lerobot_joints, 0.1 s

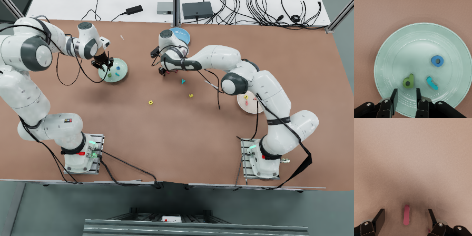R joints 37 67 18 -52 -21 119 5, 540 52 10, 2 2 -100, 76 -65 0, 70. L joints 9 15 -17 -134 6 146 -26, 503 449 77, -1 0 -100, 22 -98 0, 33. Camera -290 -19 1198, 38 0 -93, 2 -100 1
{"right_j1.pos": 37.5, "right_j2.pos": 67.3, "right_j3.pos": 18.4, "right_j4.pos": -52.2, "right_j5.pos": -20.7, "right_j6.pos": 119.5, "right_j7.pos": 5.1, "right_grip.pos": 79, "left_j1.pos": 9.1, "left_j2.pos": 14.8, "left_j3.pos": -16.7, "left_j4.pos": -134.3, "left_j5.pos": 6.1, "left_j6.pos": 146.1, "left_j7.pos": -25.9, "left_grip.pos": 37}

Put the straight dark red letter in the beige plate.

{"right_j1.pos": 37.5, "right_j2.pos": 67.3, "right_j3.pos": 18.4, "right_j4.pos": -52.2, "right_j5.pos": -20.7, "right_j6.pos": 119.5, "right_j7.pos": 5.1, "right_grip.pos": 34, "left_j1.pos": 9.1, "left_j2.pos": 14.8, "left_j3.pos": -16.7, "left_j4.pos": -134.3, "left_j5.pos": 6.1, "left_j6.pos": 146.1, "left_j7.pos": -25.9, "left_grip.pos": 37}
